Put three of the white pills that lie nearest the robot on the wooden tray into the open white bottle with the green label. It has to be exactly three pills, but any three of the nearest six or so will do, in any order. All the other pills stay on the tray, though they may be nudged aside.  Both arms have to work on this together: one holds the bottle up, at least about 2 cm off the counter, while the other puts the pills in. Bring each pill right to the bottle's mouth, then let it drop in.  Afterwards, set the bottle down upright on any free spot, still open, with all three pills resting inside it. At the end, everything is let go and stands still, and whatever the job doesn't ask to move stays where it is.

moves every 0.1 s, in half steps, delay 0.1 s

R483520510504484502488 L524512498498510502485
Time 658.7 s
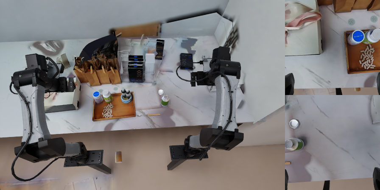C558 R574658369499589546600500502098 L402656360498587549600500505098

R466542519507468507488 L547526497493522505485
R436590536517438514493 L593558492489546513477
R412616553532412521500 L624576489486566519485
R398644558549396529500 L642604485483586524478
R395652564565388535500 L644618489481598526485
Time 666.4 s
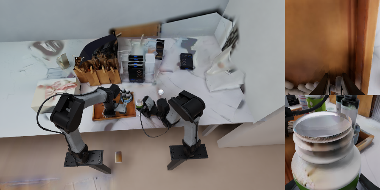C558 R493720367416530546549502587048 L449731357499600499504499400016

R496478516507506509490
R497478514507504509490
R497482510505502507490
R500488504
R500494502
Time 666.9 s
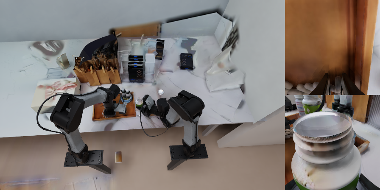C558 R492717369416525549550501586048 L449731356499600498503499400016

hold
hold
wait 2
L500498500500500500495
L500498500500500500495
L500498500500500500495
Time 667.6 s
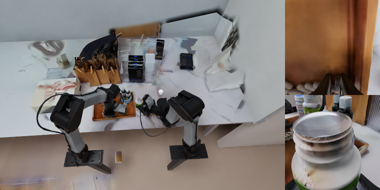C558 R492716369416525549550501586048 L449731356499600499503499400011

L500498500500500500495
L500498500500500500495
L500498500500500500495
hold
hold
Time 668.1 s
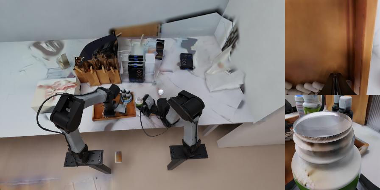C558 R492716369416525549550501586048 L449731356499600498503498400005

L500498500500500498507
L502480500
L502460500
L508416503500496498500
L515378510502494496500
L537346516501484492500
L551336509495476489500
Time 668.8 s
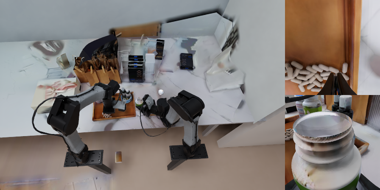C558 R492717369416525549550501586048 L451715359501600501506500400005

L586360507487466487500
L614390504481460486500
L634444506475456487500
L640480510473450487500
L627506513475450487500
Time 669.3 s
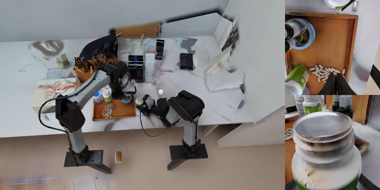C558 R492717369416525549550501586048 L474692365513599500524497403005

L619514518479450488500
L597522516483458488500
L583528517487464491500
L557532510491474493500
L545530511496484496500
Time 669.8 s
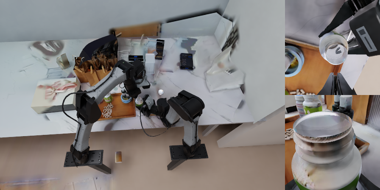C558 R492717369416525548550501586048 L491695368519598494545486412005

L531524509498490496500
L525522511500494496500
L521520510
L519522510
L517522508
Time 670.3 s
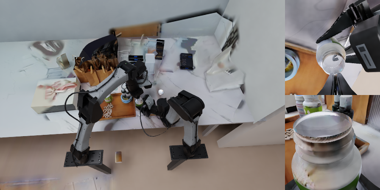C558 R492717369416525548550501586048 L493696368520598494547485413005

L517522508
L516518506
L512512503
L506504501
hold
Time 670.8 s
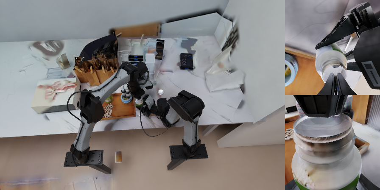C558 R492717369416525548550501586048 L495699369520598494548485414005

hold
hold
L498496500
hold
L498496500
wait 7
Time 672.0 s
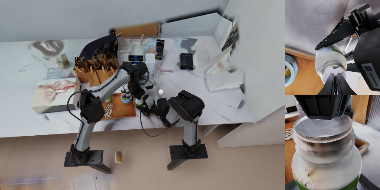C558 R492717369416525548550501586048 L495699369520598494548485414005

hold
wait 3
L500498502502500500514
L500498500500500500505
hold
hold
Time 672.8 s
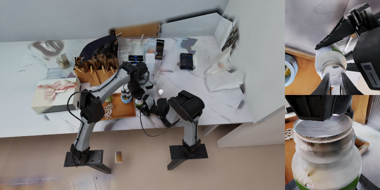C558 R492717369416525548550501586048 L495698369520598494548485414009

hold
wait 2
L478490496
L457478491500502502500
L407474470499510506500
L362470458499518506500
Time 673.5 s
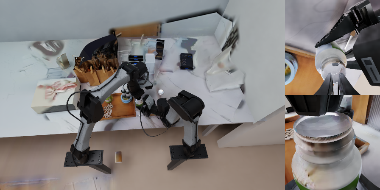C558 R492717369416525548550501586048 L491698367519598492548484413009

L326486448499528508500
L320504449501536510500
L344552454499542512500
L367590462499546514500
L416610479499546512500
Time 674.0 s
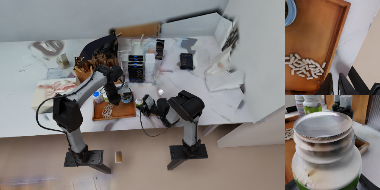C558 R492717369416525548550501586048 L457701356511598484536481409009

L450612495503542510500
L483586510508534505500
L493574511508524505500
L497554510506516505500
L496538504502510504500
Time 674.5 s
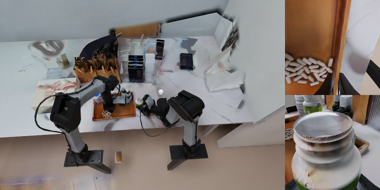C558 R492717369416525548550501586048 L451717355504599484521483404009

L496524500500506502500
L495520493498504504500
L493518489498504504500
L491518487495504506500
L491516487495504506500
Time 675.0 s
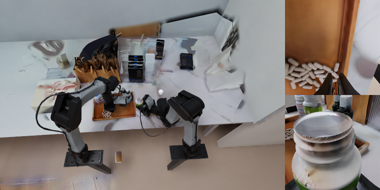C558 R492717369416525548550501586048 L451718356505599486519485403009

L493512489496504504500
L497508494
L498506496
hold
hold
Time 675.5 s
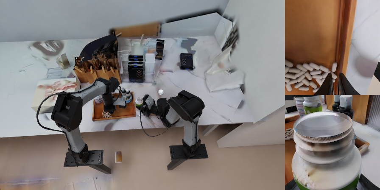C558 R492717369416525548550501586048 L451720355503599484518484403009

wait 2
L502502498500502500500
L506504499500506500500
L508512499500508500500
L508518501500510500500
L504530500500506500500
L502536502
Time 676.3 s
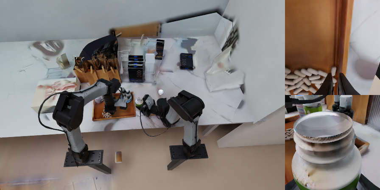C558 R492717369416525548550501586048 L452722354502598483513483402009

L502538504
L503536506
L505528509
L503522508
L504516504
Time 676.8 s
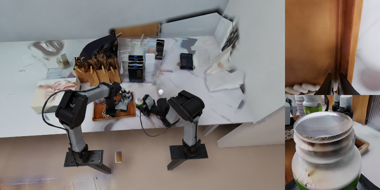C558 R492717369416525548550501586048 L452729354501598482513482402009

L502512500
L502506496
L503502494
L503502494
L503502494
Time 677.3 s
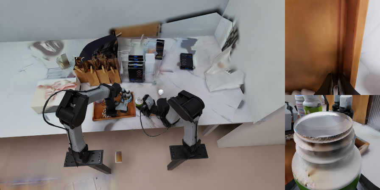C558 R492717369416525548550501586048 L452731353501599483512483402009

L503500494
L503500494
L503500494
L503500494
L503500494
L503500494
L500498496
L496496498
L494496497
L490496497
L486496497
L483496494
L479496494
L475496493
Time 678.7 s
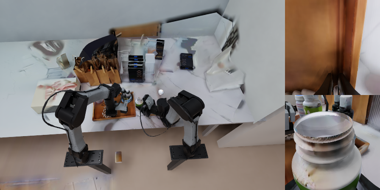C558 R492717369416525548550501586048 L451731353502599484511484402009

L471496493
L471496493
L477496494
L481496494
L484496494
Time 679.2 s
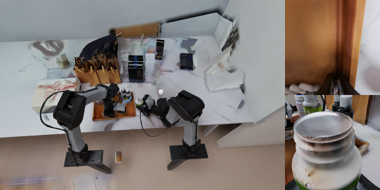C558 R492717369416525548550501586048 L449731353503599484511483402009

L484496494
L484496494
L484496494
L488496497
L492496497
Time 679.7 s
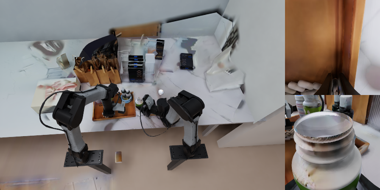C558 R492717369416525548550501586048 L448731353502599484512483402009

L494496497
L496496498
L496496498
hold
hold
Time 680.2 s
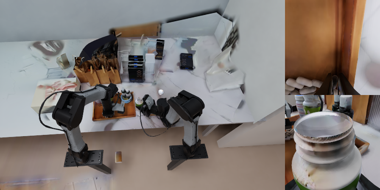C558 R492717369416525548550501586048 L447731352501599483512483402009

L504498502
L504498502
L504498502
L504498502
L504498502
L504498502
L504498502
L504498502
L504498502
L504498502
L504498502
L504498502
hold
L502498502
L502498502502500500495
L502498502502500500495
L502498502502500498495
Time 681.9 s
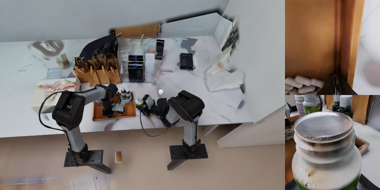C558 R492717369416525548550501586048 L447731352501599483512483402006

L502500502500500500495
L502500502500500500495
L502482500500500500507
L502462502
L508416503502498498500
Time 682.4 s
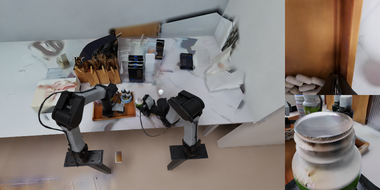C558 R492717369416525548550501586048 L447729352501599483512483402006

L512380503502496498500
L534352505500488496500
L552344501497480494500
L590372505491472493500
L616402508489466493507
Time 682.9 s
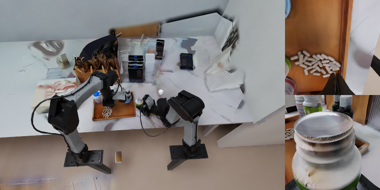C558 R492717369416525548550501586048 L457699360509599494517492402002

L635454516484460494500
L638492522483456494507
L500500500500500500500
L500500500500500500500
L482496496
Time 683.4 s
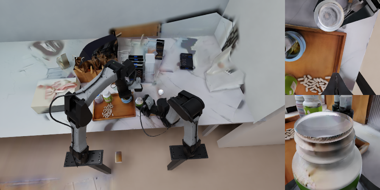C558 R492717369416525548550501586048 L473691361514599490527487405000

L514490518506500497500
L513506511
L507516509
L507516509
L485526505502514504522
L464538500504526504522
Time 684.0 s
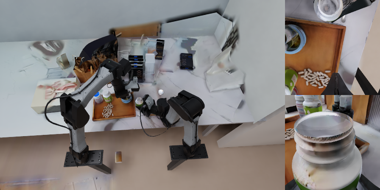C558 R492717369416525548550501586048 L474689362516599494527490404009

L429568491507556509512
L403580490515582508500
L400590496523608506500
L415602505530626505500
L446608515530634503500
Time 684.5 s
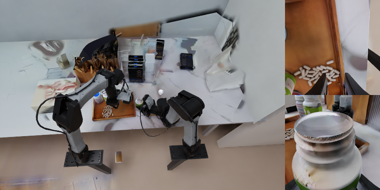C558 R492717369416525548550501586048 L457707356506599488482489402022

L465606523530634505500
L483580532528612503500
L491562533524592502500
L497538528518560502500
L496528518512536501500
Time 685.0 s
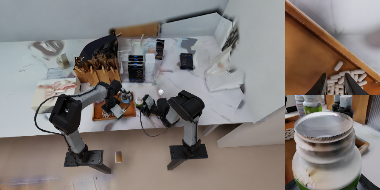C558 R492717369416525548550501586048 L453723358500600498427499431022

L493520509506520503500
L492516501502510504500
L490512499500506504500
L490512497500504504500
L490512495498504504500
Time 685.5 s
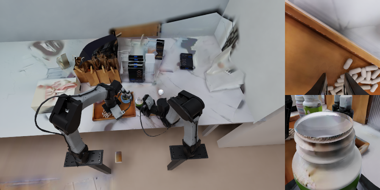C558 R492717369416525548550501586048 L453724359501600501423502437022

L491512493497504506500
L491510493
L492508495
L494506495
L496504498
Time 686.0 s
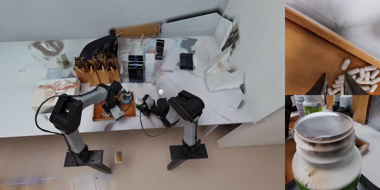C558 R492717369416525548550501586048 L452725359499600501422500438022

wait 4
L496502496498498500500
L493502491
L491510487496496500500
L493514489
L496516496
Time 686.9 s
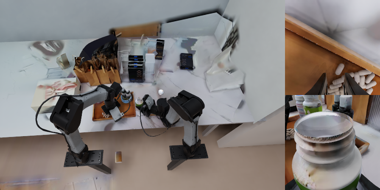C558 R492717369416525548550501586048 L451727356497600498421497438022

L500518502500496496500
L502516504503496494500
L501516506502496496500
L503512506502496496500
L503508506502496496500
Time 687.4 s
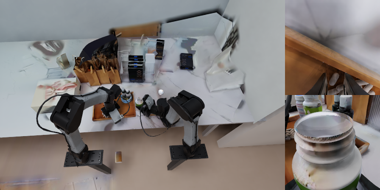C558 R492717369416525548550501586048 L450730356497600498422497438022

L504504504
L502502504
hold
hold
L502500502500498496495
L502500502500498496495
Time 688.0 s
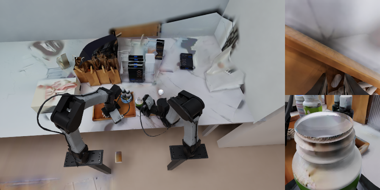C558 R492717369416525548550501586048 L450731356498600499422497438020

L502500500500498496494
L504498500500498498494
L502498500500498498494
L500498498498500500495
L500498498500500500495
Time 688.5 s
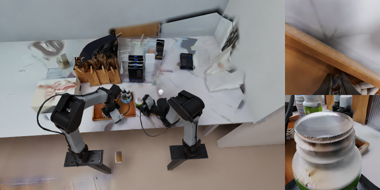C558 R492717369416525548550501586048 L450731356499600499422499437009

L500498500500500500495
L500498498500500500495
L500498500500500500495
L500480498500500500507
L500460498
L506416501498490500500
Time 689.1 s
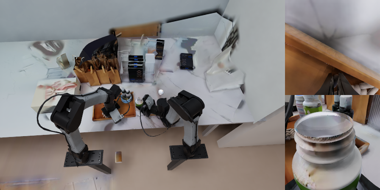C558 R492717369416525548550501586048 L450731355498600497422497437008

L513372507500482496500
L535338516499456494500
L546326507493434493500
L578352504483406492500
L606382501473390491500
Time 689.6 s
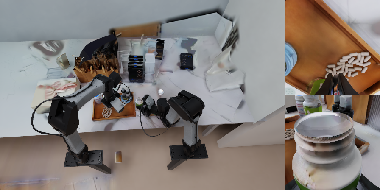C558 R492717369416525548550501586048 L458701363506600502443505418008

L627438501465376490500
L632472506463368490500
L620494506467368491500
L613500512471374491500
L595510512479394492500
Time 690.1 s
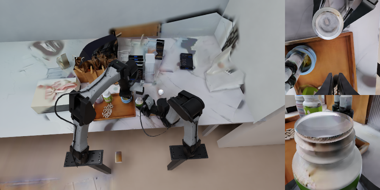C558 R492717369416525548550501586048 L484694367516599494513492401008

L581516514485412492500
L557520510490442495500
L543518514496464496500
L533512515503482494500
L526506517507492495500
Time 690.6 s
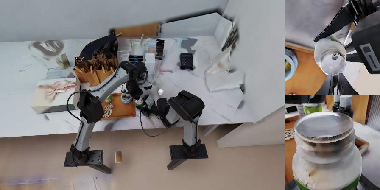C558 R492717369416525548550501586048 L493698368518598491548483414008

L523500512507498495500
L519502510506500497500
L517502508506502497500
L517502510506502497500
L517502508504502496500
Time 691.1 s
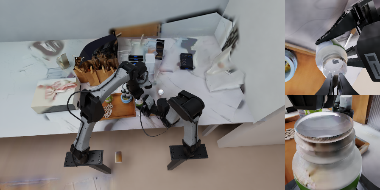C558 R492717369416525548550501586048 L494698369519598492549483415008

L513502507
L509502507
L507498507
L504496504
L502494502
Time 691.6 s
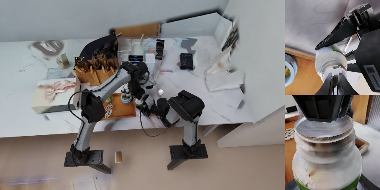C558 R492717369416525548550501586048 L495699369520598493549484414008

hold
hold
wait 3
L498500498500500500514
L498500498500500500506
hold
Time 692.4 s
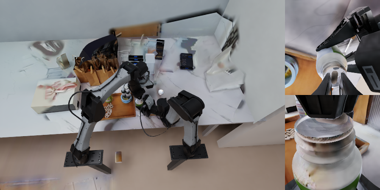C558 R492717369416525548550501586048 L496699369521598494549484414018

hold
hold
hold
hold
L482490496
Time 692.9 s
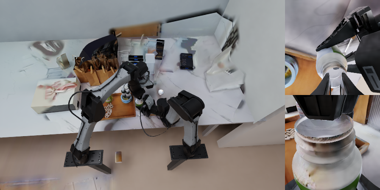C558 R492717369416525548550501586048 L495699369520598493549484414014

L469478493502498500500
L428470480504498502500
L394458471506498503500
L351468462507498509500
L335480467511498511500
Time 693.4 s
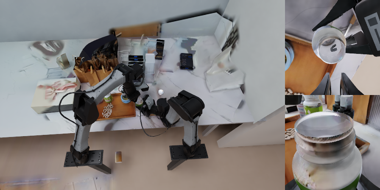C558 R492717369416525548550501587048 L482697363518598491551483416014

L333510463510500515495
L339530465512502515495
L360560473512504517495
L377578481512504517495
L416590497514506516495
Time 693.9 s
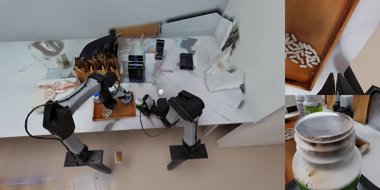C558 R492717369416525548550501587048 L450705351508599492556489418000

L443594508514506516500
L472582519515506512500
L487570525515504510500
L493552527514502505507
L496544522510502505500
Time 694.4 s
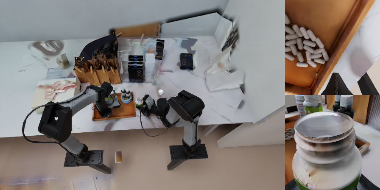C558 R492717369416525548550501587048 L443721350501600497555496417000

L494528516506502503500
L495518512
L493512507
L494510503
L492510499
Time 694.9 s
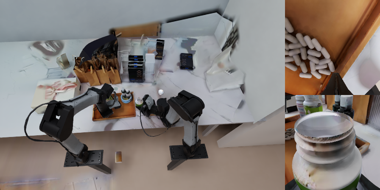C558 R492717369416525548550501587048 L443724352502600500555499417000

L490508497497502506500
L492508497
L494504499
hold
hold
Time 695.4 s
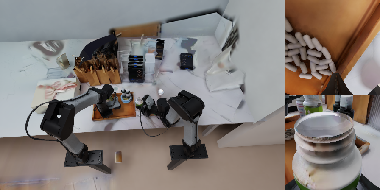C558 R492717369416525548550501587048 L443725352500600499554499416000

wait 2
L498506502
L495510506
L495516506
L495518506
L498516504
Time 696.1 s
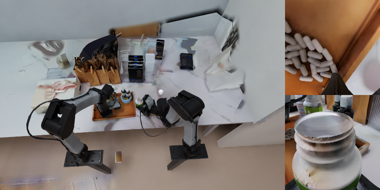C558 R492717369416525548550501587048 L442727352499600499554499416000

L498512504
L498508504
L498506504
L498506504
L498506502
